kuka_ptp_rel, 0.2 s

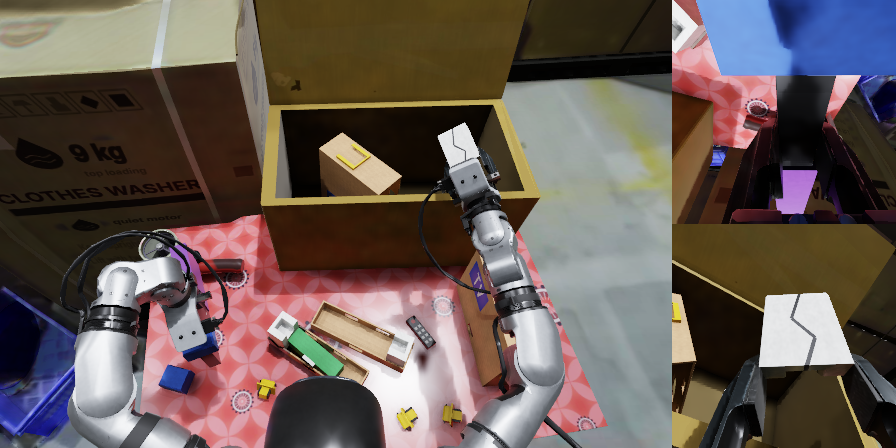R joints -89 -62 61 35 59 10 0, 511 -229 343, 99 10 -1, 9 -85 51, 53. L joints -130 79 -124 29 -1 -69 -63, 290 267 190, 15 6 -99, -37 93 0, 22. Camera 3 0 899, 55 1 -83, 0 -100 0

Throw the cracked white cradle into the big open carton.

R: PTP_REL {A1 -1.05, A2 1.70, A3 -1.07, A4 3.13, A5 2.23, A6 2.59, A7 -0.46}
R: GRIP(11.7)
L: GRIP(0.0)
